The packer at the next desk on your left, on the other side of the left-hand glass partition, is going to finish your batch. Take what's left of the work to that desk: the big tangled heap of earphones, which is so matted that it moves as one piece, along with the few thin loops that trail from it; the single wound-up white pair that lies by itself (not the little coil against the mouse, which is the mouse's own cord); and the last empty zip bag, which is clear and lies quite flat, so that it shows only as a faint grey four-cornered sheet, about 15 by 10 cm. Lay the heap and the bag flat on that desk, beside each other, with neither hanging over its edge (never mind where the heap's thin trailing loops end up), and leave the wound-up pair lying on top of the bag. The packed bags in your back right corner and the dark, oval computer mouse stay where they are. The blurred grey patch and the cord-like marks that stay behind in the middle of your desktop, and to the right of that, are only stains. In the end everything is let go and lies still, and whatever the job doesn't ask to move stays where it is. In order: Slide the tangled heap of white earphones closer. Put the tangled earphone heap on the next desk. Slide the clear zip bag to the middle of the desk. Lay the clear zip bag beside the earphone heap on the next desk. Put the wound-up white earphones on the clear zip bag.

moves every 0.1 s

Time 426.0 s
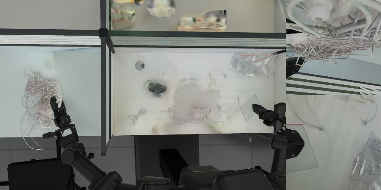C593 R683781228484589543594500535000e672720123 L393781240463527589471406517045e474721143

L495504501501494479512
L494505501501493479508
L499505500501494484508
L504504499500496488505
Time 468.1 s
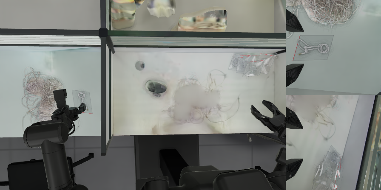C593 R669752234473571565592500539064e663721115 L427758230497598521599500514070e448678150

done
